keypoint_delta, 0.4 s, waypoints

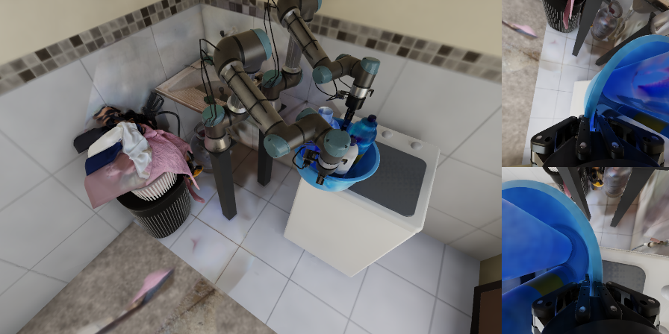R 463 805 861, -9 98 -20, 40 22 89, 7. L 294 802 565, 12 96 26, 40 -29 87, 9. Camera 1001, 0 79 61, 100 0 0

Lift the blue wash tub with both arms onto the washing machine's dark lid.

R664492536505502505499499493 L667492530496503489504498505
